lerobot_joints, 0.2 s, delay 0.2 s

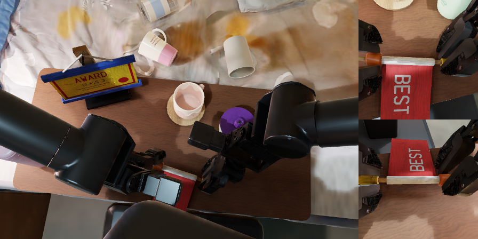R joints 83 -151 -47 -115 -92 32 3, 221 -38 112, -27 36 -90, 92 -17 -34, 14. L joints 86 142 45 -138 62 48 23, 243 88 116, 21 -29 -93, -95 17 -26, 22. Camera 164 24 925, 26 3 -97, 10 -99 0
{"right_j1.pos": 83.0, "right_j2.pos": -151.3, "right_j3.pos": -46.8, "right_j4.pos": -115.1, "right_j5.pos": -92.3, "right_j6.pos": 31.6, "right_j7.pos": 3.1, "right_grip.pos": 18, "left_j1.pos": 85.7, "left_j2.pos": 141.7, "left_j3.pos": 45.3, "left_j4.pos": -138.2, "left_j5.pos": 61.6, "left_j6.pos": 48.4, "left_j7.pos": 23.3, "left_grip.pos": 26}

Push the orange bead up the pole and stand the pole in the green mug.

{"right_j1.pos": 83.4, "right_j2.pos": -152.5, "right_j3.pos": -47.5, "right_j4.pos": -114.3, "right_j5.pos": -93.2, "right_j6.pos": 31.6, "right_j7.pos": 2.8, "right_grip.pos": 0, "left_j1.pos": 86.9, "left_j2.pos": 143.6, "left_j3.pos": 47.3, "left_j4.pos": -137.6, "left_j5.pos": 63.5, "left_j6.pos": 48.9, "left_j7.pos": 24.8, "left_grip.pos": 0}
